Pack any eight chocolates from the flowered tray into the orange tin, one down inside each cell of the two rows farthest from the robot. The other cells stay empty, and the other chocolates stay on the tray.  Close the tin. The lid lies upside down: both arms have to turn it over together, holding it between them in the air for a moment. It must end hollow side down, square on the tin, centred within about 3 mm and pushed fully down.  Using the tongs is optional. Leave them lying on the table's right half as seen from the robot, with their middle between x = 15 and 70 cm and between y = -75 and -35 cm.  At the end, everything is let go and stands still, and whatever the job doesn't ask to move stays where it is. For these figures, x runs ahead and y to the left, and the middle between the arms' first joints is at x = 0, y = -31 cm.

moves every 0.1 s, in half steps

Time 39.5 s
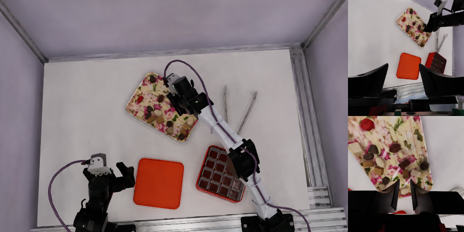C574 R509852366466586538576501565033 L455810294513556581593464509096

R503486503
R503488503
R503492503
hold
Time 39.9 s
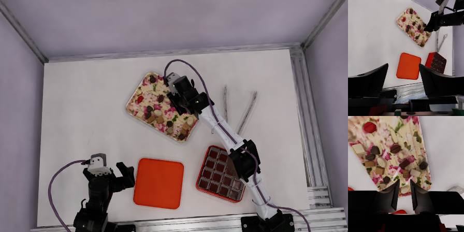C574 R508850366466585539576501565033 L455810294513556581593464509096

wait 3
R501520504499500496500
R502538508
R500554508497500495500
R502570508494502493500
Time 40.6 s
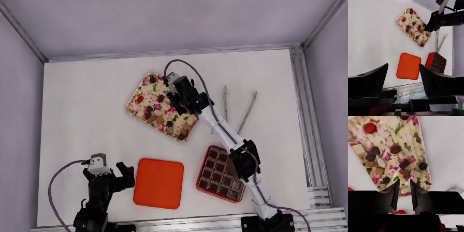C574 R508850366465585539576501565033 L455810294513556581593464509096

R501582504492502492500
R501590504490502490500
R503588503492502492500
R503578503492502492500
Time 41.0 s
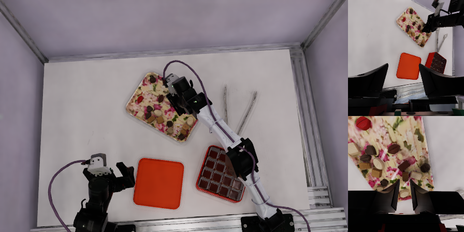C574 R508855367467586538576501565033 L455810294513556581593464509096

R504564501494502493500
R504560501494502493500
R504558501494502493500
R506558501494502493500
